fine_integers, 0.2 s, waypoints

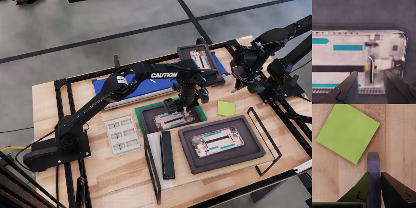R 12 -277 95, 1 25 -97, 100 0 1, 9. L -7 -22 56, 0 0 -100, 3 -100 0, 23. Camera -526 279 894, 57 -19 -80, -32 -95 0
1244,-27728,9534,-20956,-20925,-2743,930,-732,-2193,5601,-31390,-479,15,2253

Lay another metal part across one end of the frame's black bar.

1232,-27738,9507,-20959,-20920,-2727,0,-737,-2227,6763,-31355,-478,16,2368
